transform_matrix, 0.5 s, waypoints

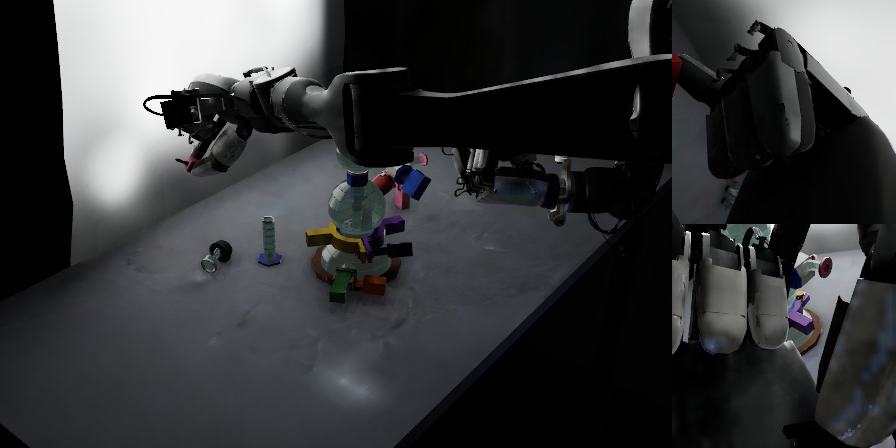R 350 -67 223, 93 -35 13, -36 -93 11, 30, tips 43 101 69, 46 46 74, 27 74 5, 40 74 -9, 51 73 -27. L 668 186 145, 9 -3 -100, 90 -43 9, 16, tips 36 -94 67, 35 -51 69, 12 -75 5, 24 -76 -10, 38 -77 -26. Camera -248 942 737, 56 -66 -51, -76 -65 0
right matrix: -0.080 -0.360 0.930 0.350 0.143 -0.927 -0.346 -0.067 0.986 0.105 0.126 0.223; gripper: 0.030; thumb: 0.043 0.101 0.069; index: 0.046 0.046 0.074; middle: 0.027 0.074 0.005; ring: 0.040 0.074 -0.009; little: 0.051 0.073 -0.027
left matrix: 0.435 0.896 0.089 0.668 0.900 -0.435 -0.025 0.186 0.016 0.092 -0.996 0.145; gripper: 0.016; thumb: 0.036 -0.094 0.067; index: 0.035 -0.051 0.069; middle: 0.012 -0.075 0.005; ring: 0.024 -0.076 -0.010; little: 0.038 -0.077 -0.026

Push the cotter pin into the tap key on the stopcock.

right matrix: -0.237 -0.323 0.916 0.374 0.471 -0.863 -0.182 -0.072 0.850 0.389 0.356 0.166; gripper: 0.035
left matrix: 0.458 0.887 -0.058 0.614 0.848 -0.416 0.327 0.049 0.266 -0.199 -0.943 0.175; gripper: 0.000
